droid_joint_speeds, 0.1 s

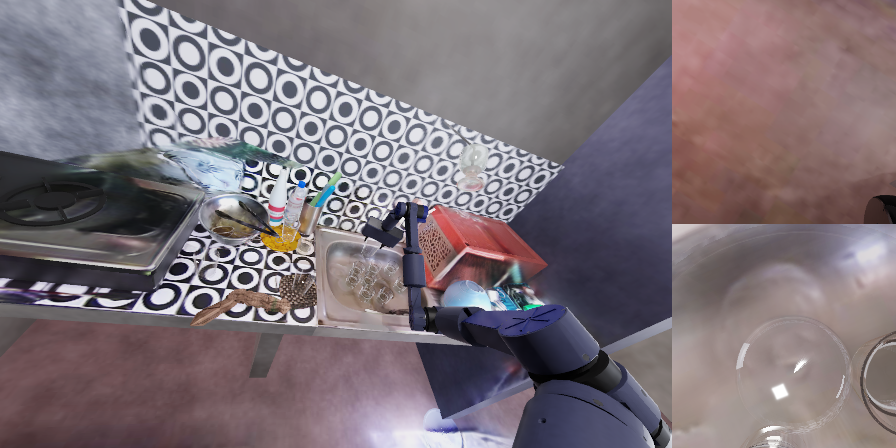R joints -45 53 122 -85 14 96 20, 610 -809 87, 24 -33 -91, -82 -57 0, 70. L joints 74 89 -78 -82 10 46 -18, 389 426 -244, 42 1 -91, 1 -100 0, 82. Base. Head -41 44. Camera 243 -38 686, 51 -64 -58, -58 -75 32

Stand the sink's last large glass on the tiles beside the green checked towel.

[0.00, -0.06, 0.01, -0.16, 0.15, 0.22, -0.22, 0.31, 0.00, 0.00, 0.00, 0.00, 0.00, 0.00, 0.00, 0.00, 0.000, 0.000, 0.00, 0.00, 0.00]
